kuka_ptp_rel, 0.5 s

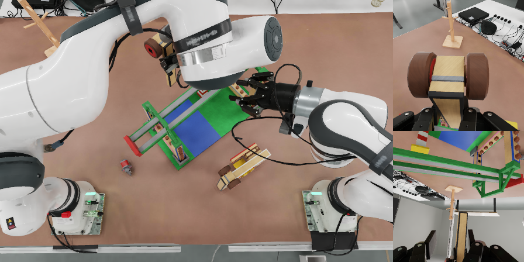R joints 21 -53 39 -157 110 155 88, 270 -98 427, 40 83 -39, -91 39 -10, 50. L joints -71 17 -1 -75 42 65 -114, 342 98 489, 45 58 -68, 78 -63 -1, 32. Camera -87 15 1036, 35 1 -94, -1 -100 -1

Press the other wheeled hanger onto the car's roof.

R: PTP_REL {A1 -5.70, A2 9.85, A3 7.53, A4 9.26, A5 -10.46, A6 3.20, A7 10.13}
R: GRIP(50.8)
L: PTP_REL {A1 0.59, A2 2.68, A3 0.96, A4 5.19, A5 -5.49, A6 0.64, A7 -11.31}
L: GRIP(0.5)
